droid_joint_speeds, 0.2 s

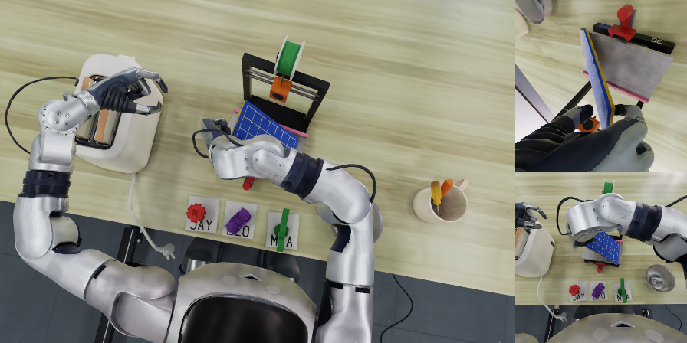R joints -93 -11 66 18 -34 -34 62, 292 70 194, 38 -52 -76, 12 85 -52, 19, tips -5 79 133, -3 112 132, -11 81 86, -26 81 86, -39 85 77. L joints -30 78 -22 22 -40 -11 -44, 328 223 244, -7 -88 -48, 100 -8 -1, 31, tips 2 75 134, 1 120 134, 12 82 88, 27 82 88, 40 86 80. Camera 132 14 819, 17 1 -98, 19 -98 2

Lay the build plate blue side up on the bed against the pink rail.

[0.08, 0.56, 0.26, 0.70, -0.42, 0.05, -0.49, 0.75, 0.000, 0.000, 0.000, 0.000, 0.000, 0.000, 0.000, 0.000, 0.000, 0.000, 0.000, 0.000, 0.000, 0.000, 0.000, 0.00, 0.00, 0.00, 0.00, 0.00, 0.00, 0.00, 0.64, 0.000, 0.000, 0.000, 0.000, 0.000, 0.000, 0.000, 0.000, 0.000, 0.000, 0.000, 0.000, 0.000, 0.000, 0.000]
